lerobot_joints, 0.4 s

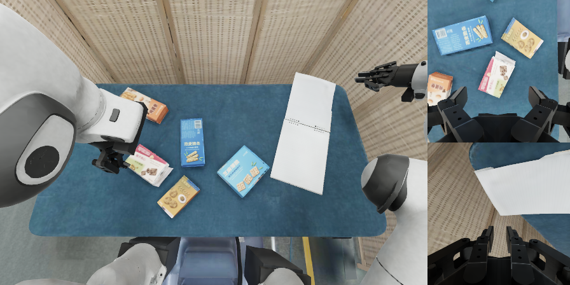R joints -13 62 -28 -54 76 108 17, 806 -490 179, 48 54 -69, -84 51 -19, 20. L joints 0 -41 0 -153 0 113 45, 336 252 329, 3 1 -100, -100 0 -3, 85. Camera 222 27 748, 35 5 -94, 15 -99 0
{"right_j1.pos": -13.0, "right_j2.pos": 62.1, "right_j3.pos": -28.0, "right_j4.pos": -54.2, "right_j5.pos": 75.7, "right_j6.pos": 107.7, "right_j7.pos": 17.3, "right_grip.pos": 23, "left_j1.pos": 0.3, "left_j2.pos": -41.4, "left_j3.pos": -0.2, "left_j4.pos": -152.8, "left_j5.pos": 0.5, "left_j6.pos": 113.1, "left_j7.pos": 45.1, "left_grip.pos": 100}

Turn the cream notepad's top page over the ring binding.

{"right_j1.pos": -13.8, "right_j2.pos": 57.9, "right_j3.pos": -29.1, "right_j4.pos": -57.8, "right_j5.pos": 74.2, "right_j6.pos": 104.9, "right_j7.pos": 16.2, "right_grip.pos": 47, "left_j1.pos": 0.3, "left_j2.pos": -41.4, "left_j3.pos": -0.2, "left_j4.pos": -152.8, "left_j5.pos": 0.5, "left_j6.pos": 113.1, "left_j7.pos": 45.1, "left_grip.pos": 100}
